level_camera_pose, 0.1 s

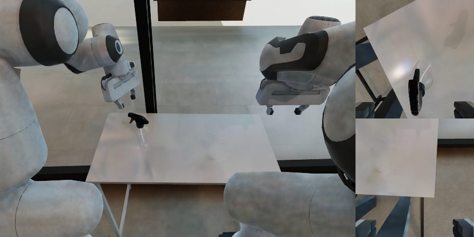R 344 479 546, -1 100 -4, 100 2 4, 78. L -193 574 707, 23 92 -31, 35 22 91, 78. Camera 814, 1 69 73, 100 -1 0
R586620387499600496600502504078 L452644427523592469535522591078

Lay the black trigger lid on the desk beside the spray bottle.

R586620386499600497600502504078 L452646426523592469535522591072
